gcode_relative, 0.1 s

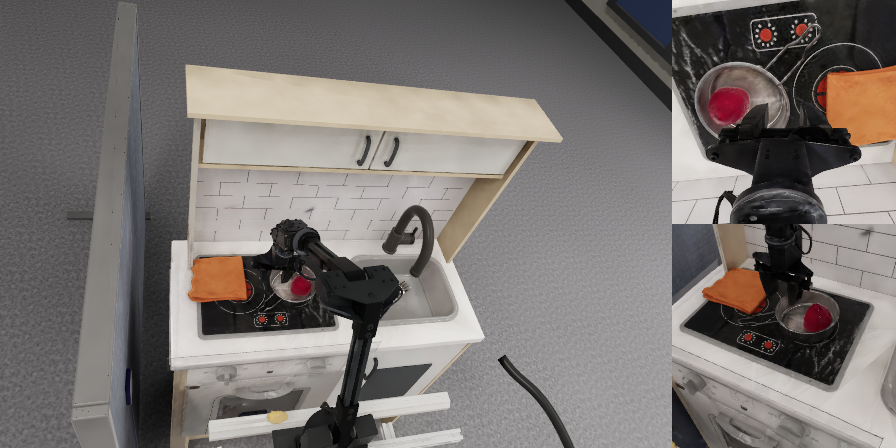R 341 53 116, 2 1 -100, 8 100 1, 33. Camera -208 243 943, 61 -31 -73, -18 -95 25

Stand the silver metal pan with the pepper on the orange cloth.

G91 G1 X0.0 Y-0.2 Z-4.0 A0.0 B0.2 C0.0 S32.6
